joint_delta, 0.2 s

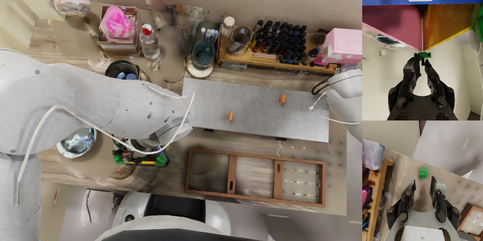R joints 8 -54 -48 -57 100 48 -16, 532 -480 66, 20 -46 -87, -91 -41 1, 38. L joints -37 -91 58 -106 -49 10 -67, 219 192 175, -40 49 -77, -79 -62 1, 7. Camera 223 24 913, 17 3 -99, 18 -98 0

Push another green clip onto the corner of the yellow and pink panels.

R500500500500500500500501 L506499502508501495497493
